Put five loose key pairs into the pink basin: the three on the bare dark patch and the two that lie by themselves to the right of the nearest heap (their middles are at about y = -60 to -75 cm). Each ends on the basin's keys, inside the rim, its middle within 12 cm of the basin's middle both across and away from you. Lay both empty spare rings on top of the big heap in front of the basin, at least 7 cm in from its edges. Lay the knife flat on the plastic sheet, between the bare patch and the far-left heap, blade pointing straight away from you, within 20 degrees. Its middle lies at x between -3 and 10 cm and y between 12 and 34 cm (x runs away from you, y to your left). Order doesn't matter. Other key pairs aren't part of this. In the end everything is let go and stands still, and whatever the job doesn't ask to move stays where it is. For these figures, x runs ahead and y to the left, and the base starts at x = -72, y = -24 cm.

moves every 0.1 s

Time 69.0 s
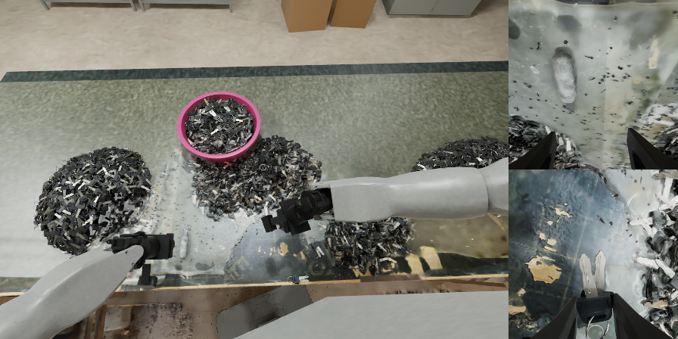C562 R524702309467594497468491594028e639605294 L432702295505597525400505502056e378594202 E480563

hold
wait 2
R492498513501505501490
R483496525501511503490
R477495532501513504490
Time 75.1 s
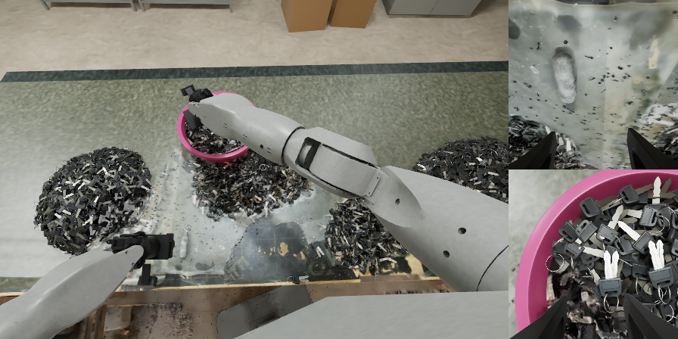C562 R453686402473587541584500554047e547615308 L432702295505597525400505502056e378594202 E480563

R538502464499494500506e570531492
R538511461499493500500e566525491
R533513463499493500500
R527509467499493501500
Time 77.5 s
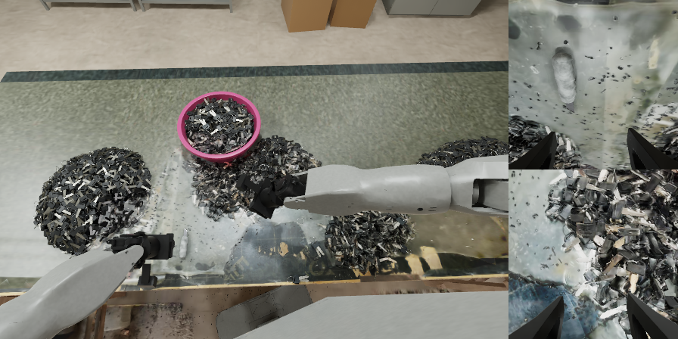C562 R502696324455588517539502592050e627613296 L432702295505597525400505502056e378594202 E480563

R523506469499493497500e518488499
R523506467499493496500e516487500
R524505468499493495500
R521501474500493496500
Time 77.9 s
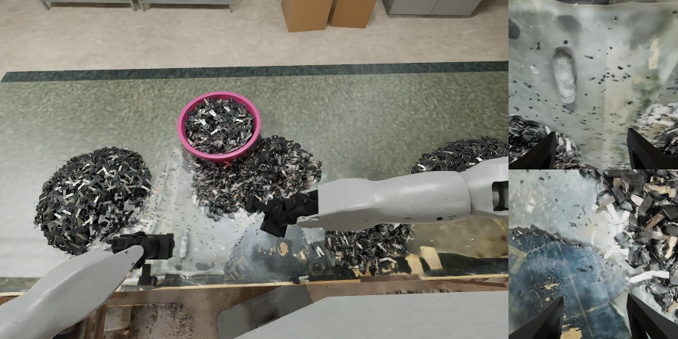C562 R510698310458590511529502596050e633609295 L432702295505597525400505502056e378594202 E480563

R521502473500493496500
R524504469499493495500
R524505467498493494500
R523505468498493495500
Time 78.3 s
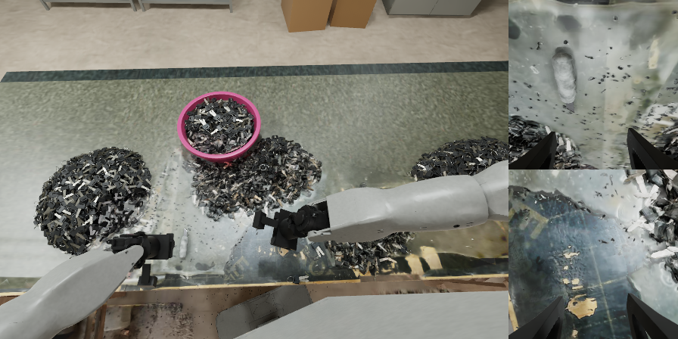C562 R517699299463593507520500598050e637607294 L432702295505597525400505502056e378594202 E480563

R522505467498493495500
R523505466498493495500
R523507467498494495500
R523509467498494496500
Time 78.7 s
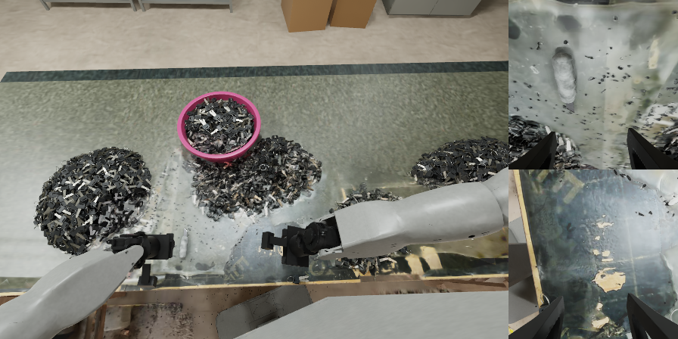C562 R524701287468595503511501599050e641605292 L432702295505597525400505502056e378594202 E480563

R523510467498494496500
R522514468498497497500
R519516472499499497500
R517517475e509508481
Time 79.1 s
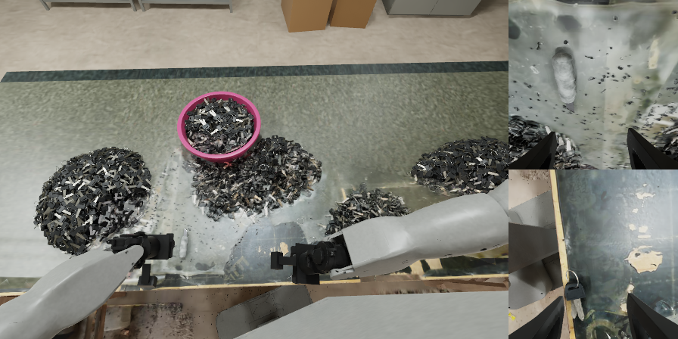C562 R531705275471596500506501600050e643606288 L432702295505597525400505502056e378594202 E480563

R514514479e508508482
R512516486499500496500
R510518491499500493500
R504516497500500493500
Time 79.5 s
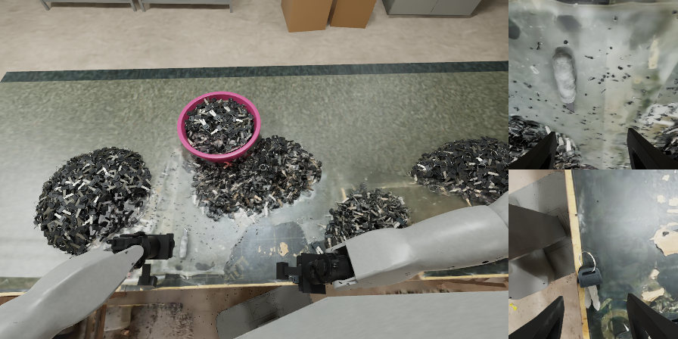C562 R536712271478597500506501600050e644608284 L432702295505597525400505502056e378594202 E480563

R498511496500500495500
R499509496500500496500
R501509495499500496500
R503509496499500496500
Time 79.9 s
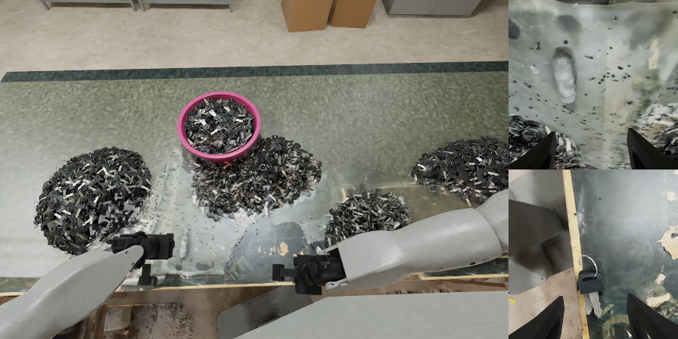C562 R535715270483599501506500600050e641612284 L432702295505597525400505502056e378594202 E480563

R501509497500500497500
R501508497500500497500
R501505496
R501502497
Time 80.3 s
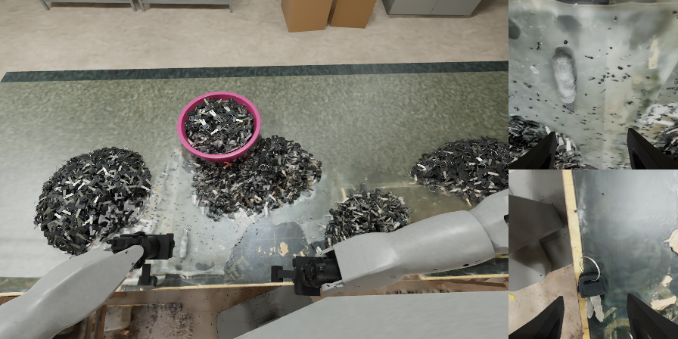C562 R536717270486599501505499600050e639614283 L432702295505597525400505502056e378594202 E480563

hold
R501501499
R501501498
hold
hold
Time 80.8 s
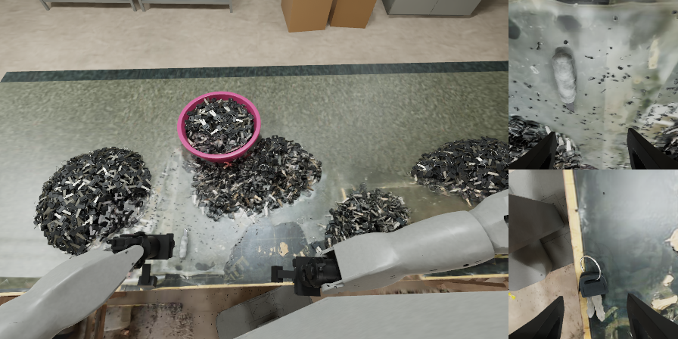C562 R536717270486599501505500600050e639614283 L432702295505597525400505502056e378594202 E480563

hold
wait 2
R500506500
R500510500500499500500
R500513499
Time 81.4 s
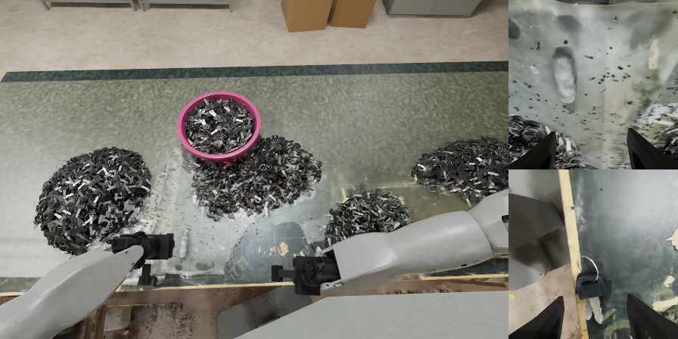C562 R536719270487599501505500600050e638614283 L432702295505597525400505502056e378594202 E480563

R499513499
R498513499
R498513500
R498508499500500501462
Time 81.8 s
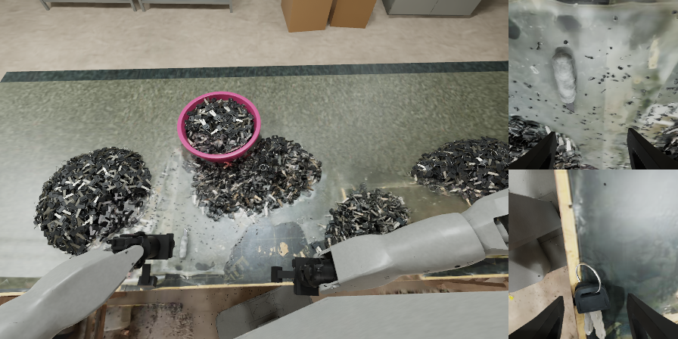C562 R536723270487599501505500600043e637616283 L432702295505597525400505502056e378594202 E480563

R498503499499500501462
R499501500500499500476
R499501500500499500485
R499501499500500500485
